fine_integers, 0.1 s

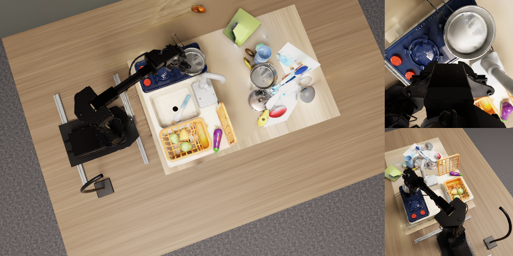R 289 111 193, 5 2 -100, 85 -53 3, 35. Camera 222 -209 1243, 5 11 -99, 95 -32 1
28889,11128,19277,27422,15178,864,3519

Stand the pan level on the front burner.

29672,12566,19859,26387,16489,698,3006
